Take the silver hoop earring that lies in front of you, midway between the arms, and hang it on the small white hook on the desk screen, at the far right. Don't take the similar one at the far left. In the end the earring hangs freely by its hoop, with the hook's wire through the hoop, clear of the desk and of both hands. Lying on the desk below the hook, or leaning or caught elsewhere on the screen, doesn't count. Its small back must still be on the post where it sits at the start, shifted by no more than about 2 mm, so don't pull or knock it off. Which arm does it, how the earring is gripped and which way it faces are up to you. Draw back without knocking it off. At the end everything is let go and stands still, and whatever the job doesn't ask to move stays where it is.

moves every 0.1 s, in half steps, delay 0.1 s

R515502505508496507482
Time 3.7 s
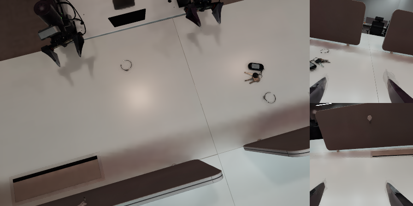C580 R416668321539502408409512461088 L557667360530500405406482471089

R529504507515492513482
R541506510521490521490
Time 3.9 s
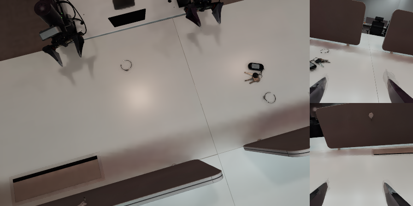C580 R418669321541507409409512460076 L557667360530500405406482471089

R545510509524490526500
R547514510525490526500
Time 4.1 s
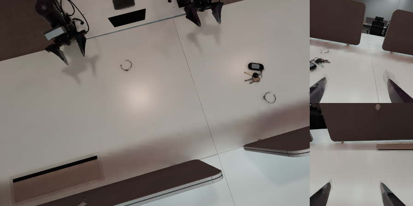C580 R423669323545516412411509456070 L557667360530500405406482471089

R545518511527490527500
R545520511527488527500
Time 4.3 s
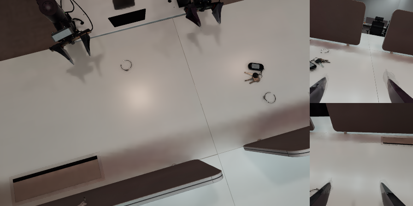C580 R428671324547528416412505453070 L557667360530500405406482471089

R545522511527488527500
R545524511528488525500
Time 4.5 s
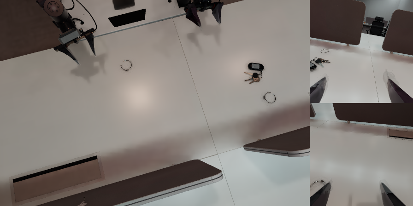C580 R433673325547541422414501449070 L557667360530500405406482471089

R544524513526488525500
R544526513526488525500
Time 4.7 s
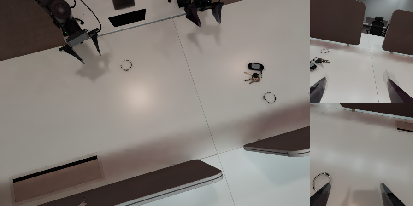C580 R438675326547552428417499445070 L557667360530500405406482471089

R542528513528488525500
R542530513528488525500
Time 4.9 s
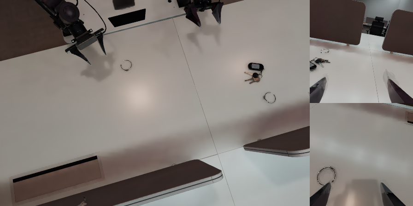C580 R442678327545562436419497441070 L557667360530500405406482471089

R543530515529488523500
R541534516529486523500
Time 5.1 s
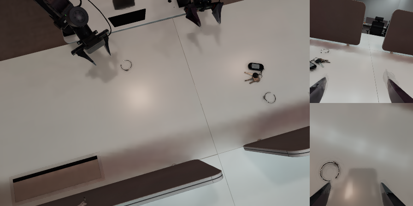C580 R447682328541572444422495437070 L557667360530500405406482471089

R539534516528486525500
R539536518530486526500
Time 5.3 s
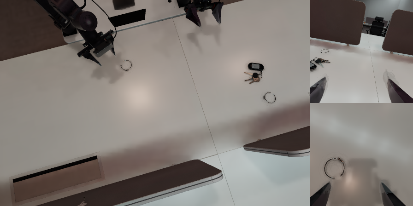C580 R451685329537580452425495434070 L557667360530500405406482471089

R539536518530486526500
R533536516529486523500
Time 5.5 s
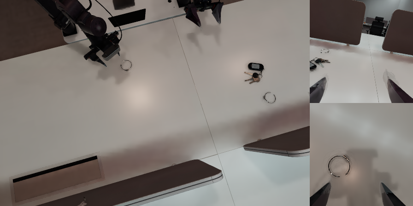C580 R455688330532587462429496430070 L557667360530500405406482471089

R525530516523488520500
R519524514518488516500
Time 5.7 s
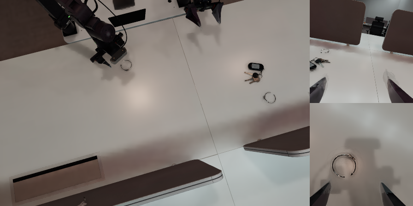C580 R458692331527592471431497427070 L557667360530500405406482471089

R509514511512492510500
R508512509510494509500
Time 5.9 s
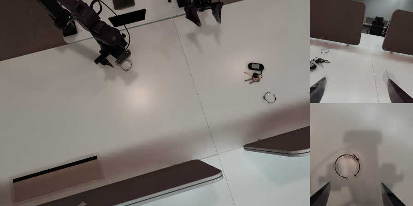C580 R460694332524594476434498425070 L557667360530500405406482471089

R508512509510494509500
R508514509510494509500
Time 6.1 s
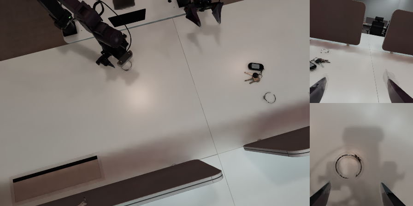C580 R461695332522595479435498424070 L557667360530500405406482471089

R506512508510494509500
R506510508510494509500
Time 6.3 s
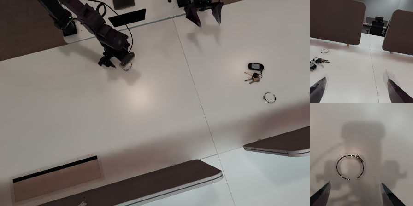C580 R462697333520596482436499424070 L557667360530500405406482471089

R506512508510494509500
R505510510510494507500
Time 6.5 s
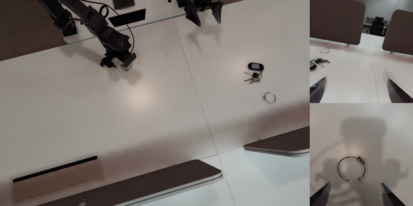C580 R463698333517597484437499423070 L557667360530500405406482471089

R502504509507496504500
R498500506
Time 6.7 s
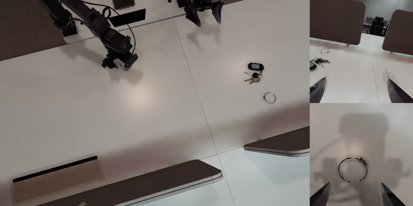C580 R463699333516598487437500422070 L557667360530500405406482471089

R498500506
R498500506
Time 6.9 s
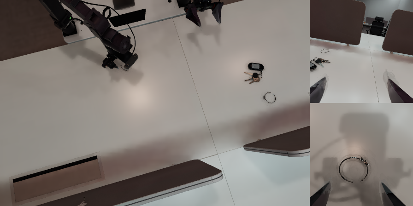C580 R463699333516598488438500422070 L557667360530500405406482471089

R498500506
R497500503
R497500503
R499500504
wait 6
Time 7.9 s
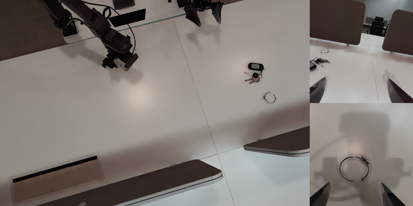C580 R463699334515598488438500422070 L557667360530500405406482471089

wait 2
R507514498
R513524498
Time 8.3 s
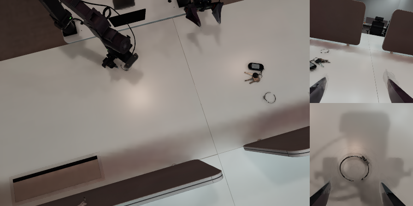C580 R463699334515598489438500421070 L557667360530500405406482471089

R516526494
R512522495
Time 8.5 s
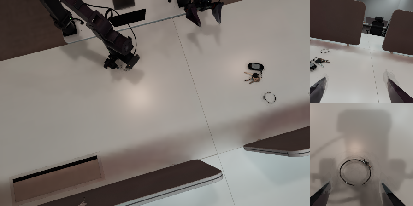C580 R465701334515598489439500421070 L557667360530500405406482471089

R507520498
R502518499
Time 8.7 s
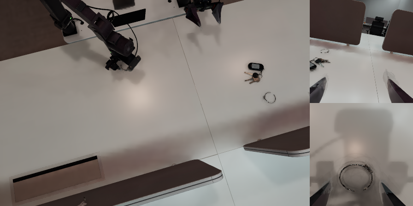C580 R465703333515598489439500421070 L557667360530500405406482471089

R501518498
R501516498
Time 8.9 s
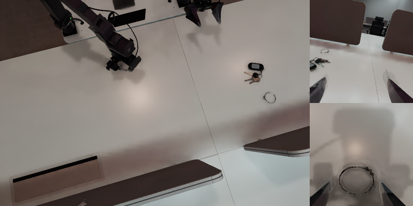C580 R466705333515598489439500421070 L557667360530500405406482471089

R501514498
R501514498
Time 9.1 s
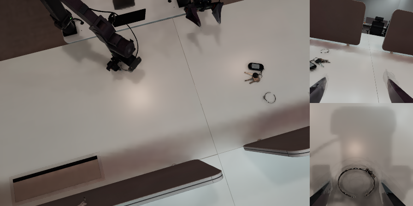C580 R466706333515598489439500421070 L557667360530500405406482471089

R499510498
R499506498
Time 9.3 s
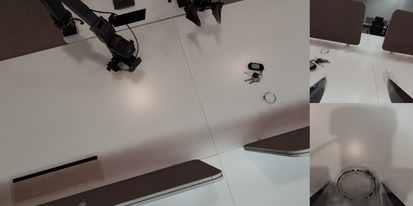C580 R466707333515598489439500421070 L557667360530500405406482471089

R499504498
hold
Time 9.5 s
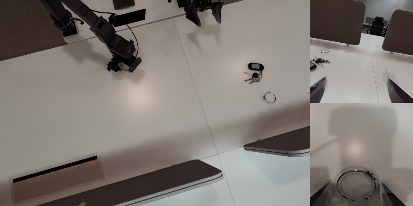C580 R466707333515598489439500421070 L557667360530500405406482471089

hold
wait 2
R500502500500500500495
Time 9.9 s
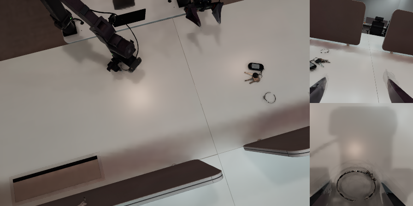C580 R466707333515598488439500421070 L557667360530500405406482471089

R500502500500500500495
R498502501500500500492
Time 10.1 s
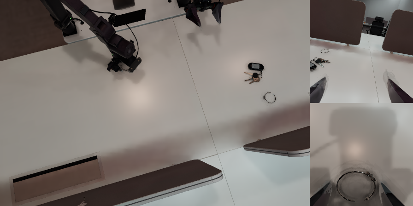C580 R466707333516598488439500421067 L557667360530500405406482471089

R498502501499500502492
R497504503501500502492
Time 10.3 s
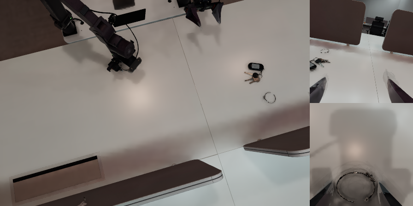C580 R466707333516598488439500421062 L557667360530500405406482471089

R495504503501500502492
R495502503501500502492
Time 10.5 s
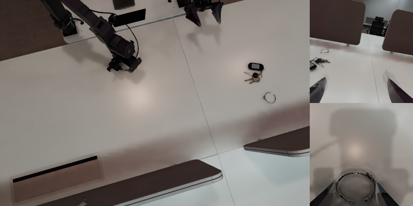C580 R466707333517598487439500421056 L557667360530500405406482471089

R495502503501500502492
R495504503501500502492
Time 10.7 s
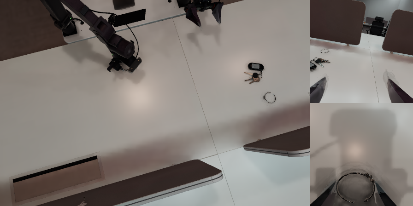C580 R466707333517598487439500421053 L557667360530500405406482471089

R495504503501500502495
R495502503501500502495
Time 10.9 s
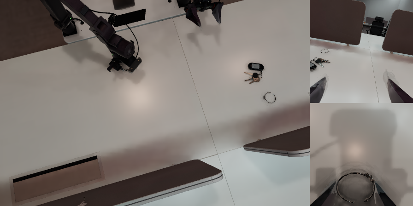C580 R466707333517598487439500421052 L557667360530500405406482471089

R495488503501500502506
R495476503
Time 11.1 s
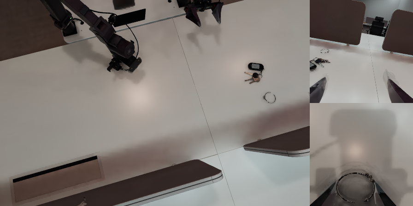C580 R466707333517598488439500421052 L557667360530500405406482471089

R492442491
R497410476
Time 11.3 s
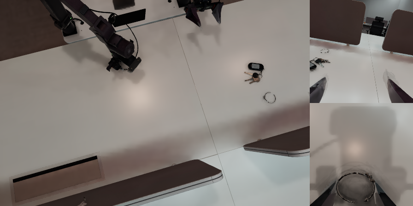C580 R466705333515598489439500421052 L557667360530500405406482471089

R497434482
R492476498
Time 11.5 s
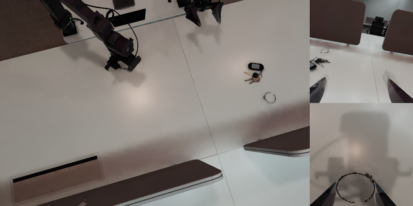C580 R466697330516598488438500422052 L557667360530500405406482471089

R492496506
R497496503
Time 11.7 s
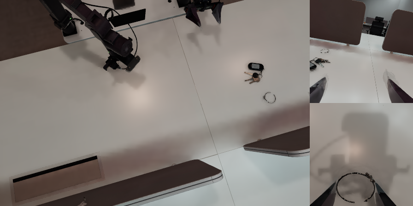C580 R466696330516598488438500422052 L557667360530500405406482471089

R499494502
R499494502
R499494502
R499494502
R499494502
R499494502
R500494500
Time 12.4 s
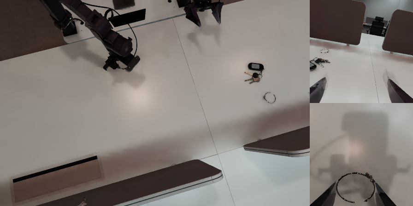C580 R465696330515598488438500421052 L557667360530500405406482471089

R502494501
R502496501
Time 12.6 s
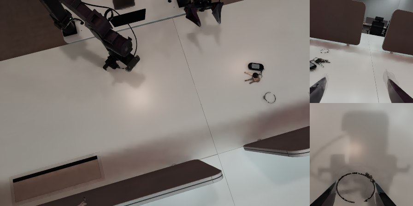C580 R465696330515598489438500421052 L557667360530500405406482471089

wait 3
R495480474491504495500
R489462447483508489500
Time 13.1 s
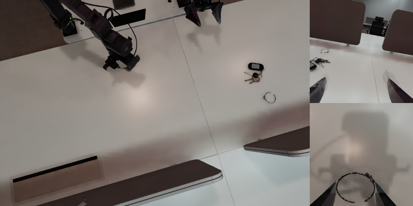C580 R465695330515598488438500421052 L557667360530500405406482471089

R484456426477510485500
R483460424477510485500
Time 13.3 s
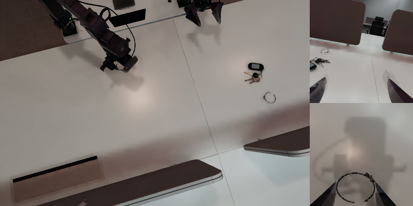C580 R464692325519597483436499423053 L557667360530500405406482471089

R484464426477508487500
R491478453483504493500
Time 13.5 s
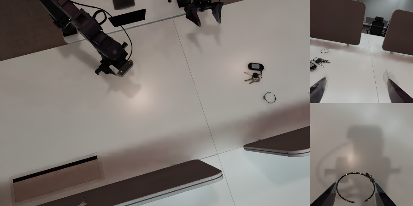C580 R462688318523594475433497426053 L557667360530500405406482471089

R489482453484506491500
R484478441483508489500
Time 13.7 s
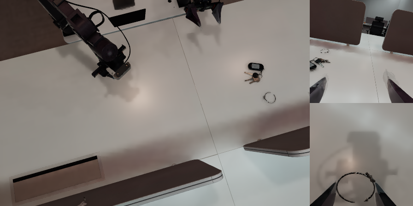C580 R461686314525592471432495427053 L557667360530500405406482471089

R481468425477510485500
R492478452484506491500
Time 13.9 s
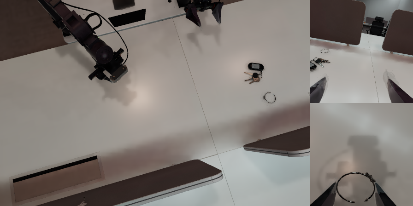C580 R459684308528589465430494429053 L557667360530500405406482471089

R492480452486506492500
R485476439483506489500
